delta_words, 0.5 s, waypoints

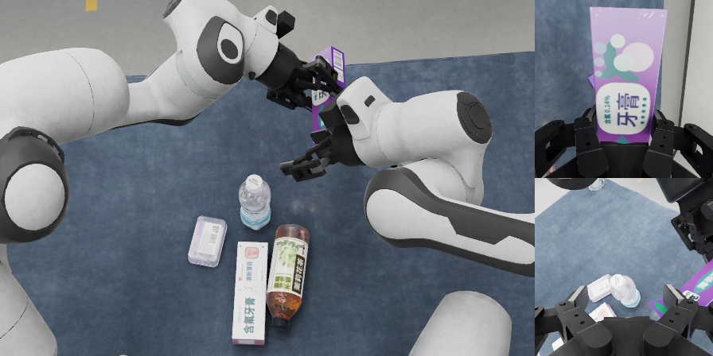R 55 918 526, -63 73 26, 59 23 78, 85. L 107 954 656, 75 65 -12, 64 -76 -6, 51. Camera 1195, 0 89 46, 100 0 0

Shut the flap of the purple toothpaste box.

R right 38 down 29 near 15 tipaway 0 L right 0
